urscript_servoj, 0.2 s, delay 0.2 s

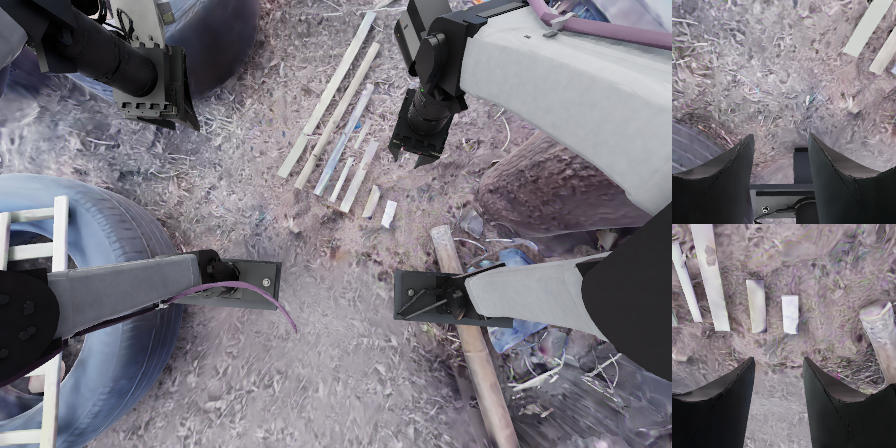R joints 22 96 65 -54 5 38, 257 -122 173, 11 -6 -99, -29 -96 2, 36. L joints 11 83 70 -61 3 11, 270 280 251, 28 0 -96, -1 -100 0, 41. Camera 45 -15 639, 16 5 -99, 6 -100 -4
servoj([0.3781, 1.6676, 1.1274, -0.9477, 0.0943, 0.6712]) # right
rq_move(150) # right
servoj([0.1920, 1.4519, 1.2187, -1.0612, 0.0560, 0.1928]) # left
rq_move(135) # left

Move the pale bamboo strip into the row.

servoj([0.3635, 1.6430, 1.0964, -0.9348, 0.0829, 0.6514]) # right
rq_move(147) # right
